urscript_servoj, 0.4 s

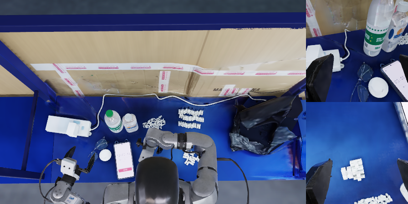R joints -71 -20 71 -7 -19 15 81, 190 43 39, -12 14 -98, 33 94 10, 80. L joints 18 20 76 -38 -21 46 -79, 158 295 160, 90 -31 -29, -32 -95 3, 80. Camera 21 23 1112, 34 0 -94, 0 -100 0
servoj([-1.2316, -0.3448, 1.2365, -0.1306, -0.3295, 0.2669, 1.4172]) # right
rq_move(0) # right
servoj([0.3179, 0.3504, 1.3348, -0.6714, -0.3694, 0.8046, -1.3799]) # left
rq_move(0) # left

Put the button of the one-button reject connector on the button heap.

servoj([-1.3352, -0.3212, 1.3765, -0.0960, -0.3863, 0.2023, 1.4288]) # right
